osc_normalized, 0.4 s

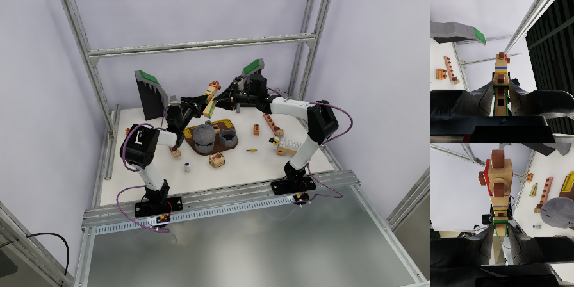R 285 3 320, 43 90 -9, 23 -20 -95, 31. L 317 44 319, 73 -61 30, -22 20 95, 31. Camera -687 178 999, 72 -13 -69, -18 -98 0

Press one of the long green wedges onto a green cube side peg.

[-0.002, 0.001, 0.003, 0.002, -0.002, 0.005, 1.00, -0.025, -0.030, -0.003, -0.001, -0.005, -0.022, 1.00]
